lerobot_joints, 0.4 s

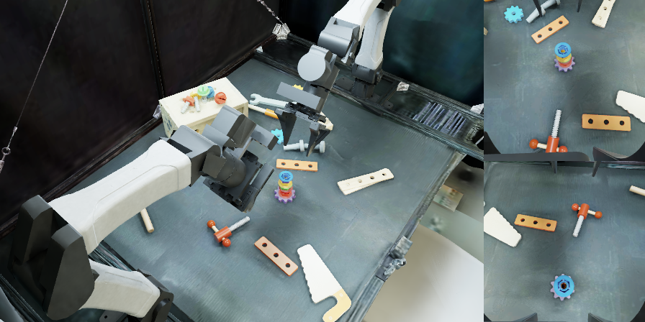R joints 14 99 80 -30 0 0, -22 -23 141, -3 66 -75, 100 5 -1, 58. L joints -16 66 58 -47 1 1, -14 196 156, -4 -57 -82, -100 7 0, 58. Camera -329 597 833, 41 -54 -74, -79 -61 0
{"right_j1.pos": 14.0, "right_j2.pos": 98.9, "right_j3.pos": 80.4, "right_j4.pos": -30.4, "right_j5.pos": 0.0, "right_j6.pos": 0.3, "right_grip.pos": 78, "left_j1.pos": -16.2, "left_j2.pos": 66.0, "left_j3.pos": 57.9, "left_j4.pos": -47.0, "left_j5.pos": 0.8, "left_j6.pos": 1.1, "left_grip.pos": 79}

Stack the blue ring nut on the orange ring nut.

{"right_j1.pos": 14.1, "right_j2.pos": 90.6, "right_j3.pos": 74.8, "right_j4.pos": -33.8, "right_j5.pos": 0.2, "right_j6.pos": 0.2, "right_grip.pos": 79, "left_j1.pos": -16.2, "left_j2.pos": 66.0, "left_j3.pos": 57.9, "left_j4.pos": -47.0, "left_j5.pos": 0.8, "left_j6.pos": 1.1, "left_grip.pos": 79}
